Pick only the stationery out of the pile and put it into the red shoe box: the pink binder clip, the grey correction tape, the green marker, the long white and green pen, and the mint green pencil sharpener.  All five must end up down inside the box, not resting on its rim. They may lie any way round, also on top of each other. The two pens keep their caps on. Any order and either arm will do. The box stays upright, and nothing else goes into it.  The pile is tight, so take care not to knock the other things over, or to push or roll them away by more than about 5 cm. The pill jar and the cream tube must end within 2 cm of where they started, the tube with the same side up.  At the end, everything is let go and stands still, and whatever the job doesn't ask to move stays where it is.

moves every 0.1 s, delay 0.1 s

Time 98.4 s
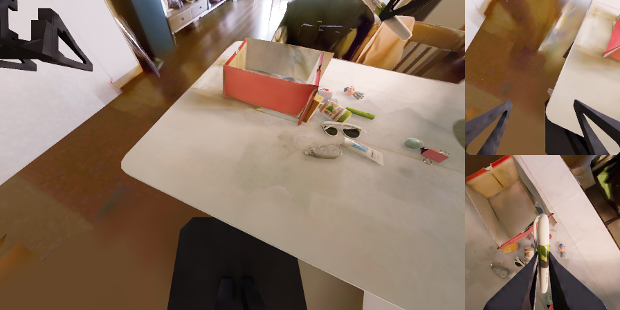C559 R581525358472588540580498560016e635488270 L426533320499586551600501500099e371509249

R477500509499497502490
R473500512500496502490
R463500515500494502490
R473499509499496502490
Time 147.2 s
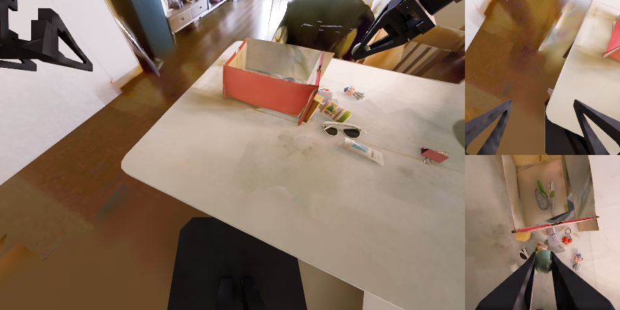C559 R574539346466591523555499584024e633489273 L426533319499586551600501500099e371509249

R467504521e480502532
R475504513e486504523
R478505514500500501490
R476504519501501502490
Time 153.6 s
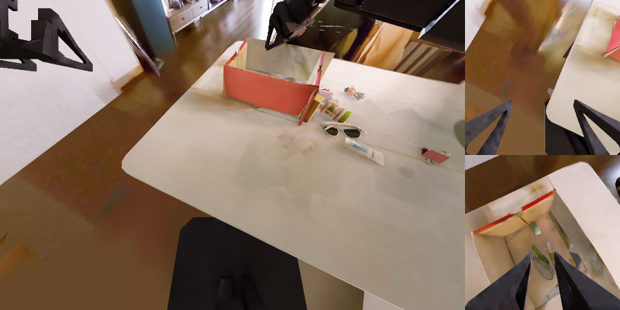C559 R535546374468585542580501560036e608501302 L426533320499586551600501500099e371509249

R515487483501503499505
R522491479499507499505
R529488475498508499500
R518489483500504499500
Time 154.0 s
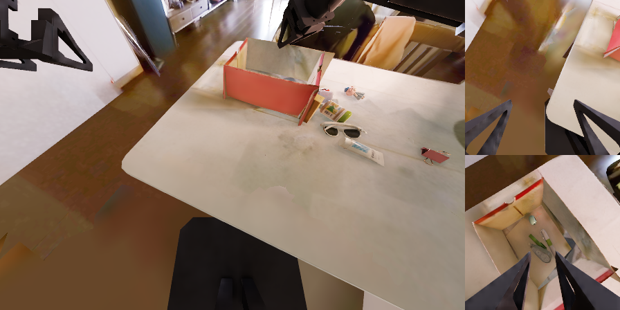C559 R544543368474587543586501551040e615499297 L426533320499586551600501500099e371509249

R516492483500504499500
R523496478498507498500e518501484
R530495474498509498500e523501479
R519494485501505499500
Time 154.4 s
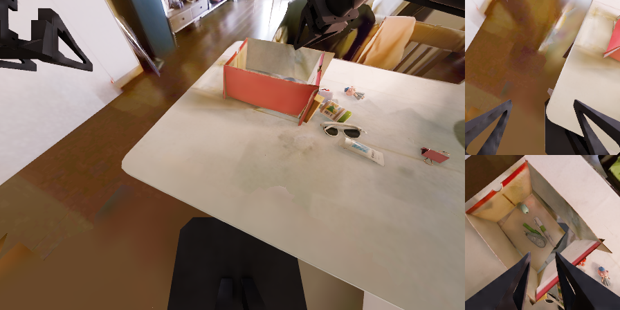C559 R554541361480588542592501540040e622498291 L426533320499586551600501500099e371509249

R516498483500503499506
R523498479499507499506
R532496475499509498500
R520495484500505499500
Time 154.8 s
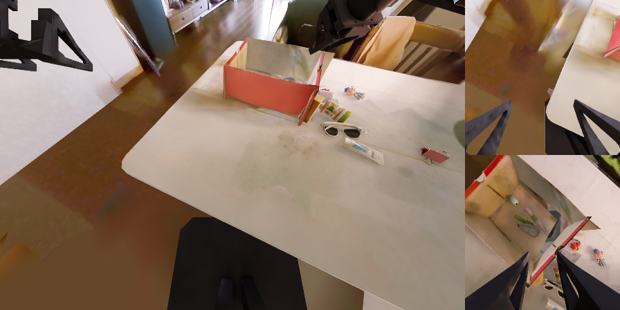C559 R563541354486590542596501530045e628498284 L426533320499586551600501500099e371509249

R517496484500505499500
R523500479498508498500
R531499475498509498500
R521499484499505498500
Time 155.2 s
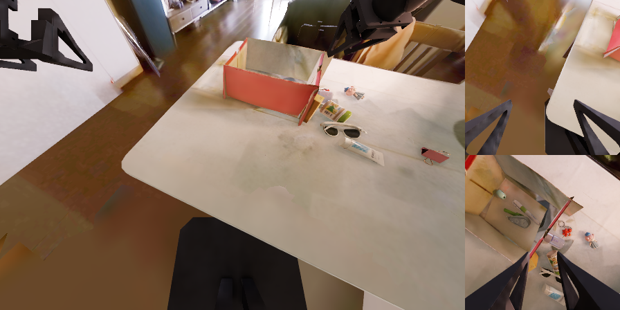C559 R571540348491591540598502519045e632497278 L426533320499586551600501500099e371509249

R519499484500505499506e510491481
R524499480500508499506e512491476
R532498474500509499500
R521501482500505499500
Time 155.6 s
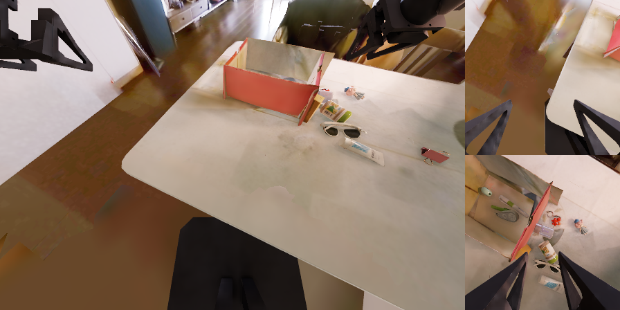C559 R581540342495591541600502508050e637496270 L426533320499586551600501500099e371509249

R519501482500505499500
R523499480501508498500
R532499475501510499500
R520501482500505499500
